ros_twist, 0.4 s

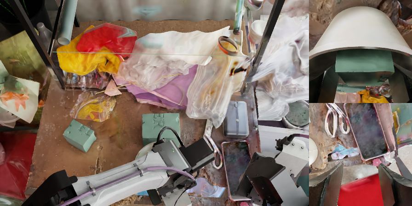R 202 -201 161, 67 1 -74, -25 -94 -23, 54. L 260 28 63, 15 9 -98, -46 89 1, 69. Camera 3 -3 932, 46 5 -88, 3 -100 -4

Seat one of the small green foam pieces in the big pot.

right_twist: {linear: {x: 0.000, y: 0.000, z: 0.000}, angular: {x: 0.00, y: 0.00, z: 0.00}}
right_gripper: {position: 0.054}
left_twist: {linear: {x: 0.002, y: -0.001, z: 0.154}, angular: {x: 0.00, y: 0.00, z: 0.00}}
left_gripper: {position: 0.069}
